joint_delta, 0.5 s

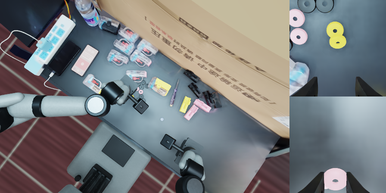R joints -52 60 -70 -111 -10 36 -61, 406 -213 71, 0 1 -100, 100 9 0, 18. L joints -38 39 -53 -112 -39 47 -86, 450 114 84, 0 0 -100, -99 10 0, 32. Camera 441 -2 834, 6 6 -100, 59 -81 -1

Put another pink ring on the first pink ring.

R567497507550500499558487 L495476468548517491549499
